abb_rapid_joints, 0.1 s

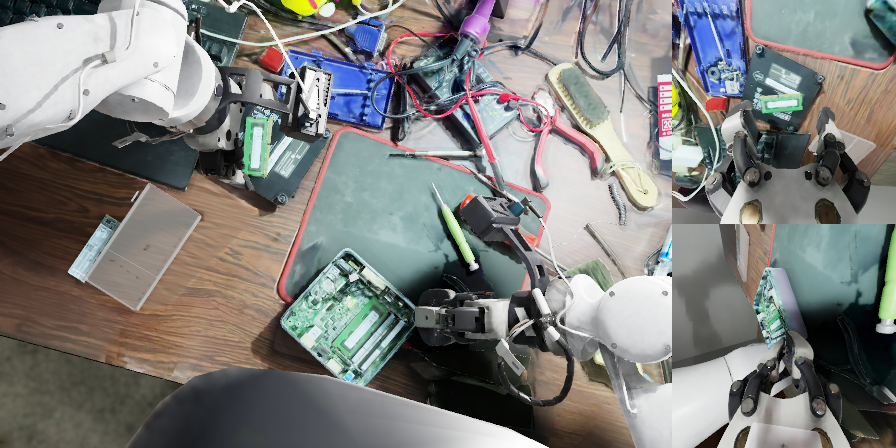R joints -71 -51 56 -95 1 -3 71, 291 -59 43, -15 82 -56, 28 -51 -81, 0. L joints 6 -46 13 -87 27 -33 -41, 425 167 54, 3 -31 -95, -99 -13 1, 80. Camera 184 5 1008, 18 5 -98, 26 -97 0
T_ROB_R: MoveAbsJ [-70.6,-51.4,55.7,-95.4,0.8,-3.0,70.8], vmax, fine, tool0;
T_ROB_R: g_MoveTo 0.0;
T_ROB_L: MoveAbsJ [6.2,-46.0,13.2,-87.4,27.0,-33.4,-41.4], vmax, fine, tool0;
T_ROB_L: g_MoveTo 80.2;

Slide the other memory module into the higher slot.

T_ROB_R: MoveAbsJ [-70.7,-51.2,55.4,-95.3,0.3,-2.6,70.7], vmax, fine, tool0;
T_ROB_L: MoveAbsJ [6.4,-45.7,12.9,-86.0,26.5,-33.9,-40.6], vmax, fine, tool0;
T_ROB_L: g_MoveTo 81.0;
